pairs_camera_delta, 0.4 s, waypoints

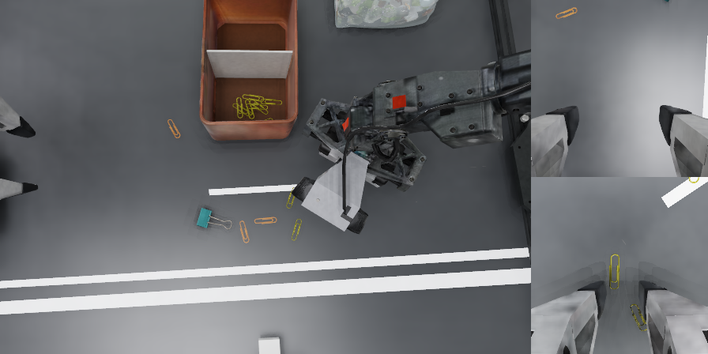R 121 -22 704, -3 21 98, -86 -51 8, 23. L -264 -20 544, 49 12 86, 14 97 -22, 56. Camera 714, 1 -21 -98

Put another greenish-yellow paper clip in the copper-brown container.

R: position x=+4 y=+3 z=+9 rotation rx=+0.1 ry=+1.5 rz=-0.3 grip=+1 | L: position x=+0 y=+0 z=+0 grip=+1
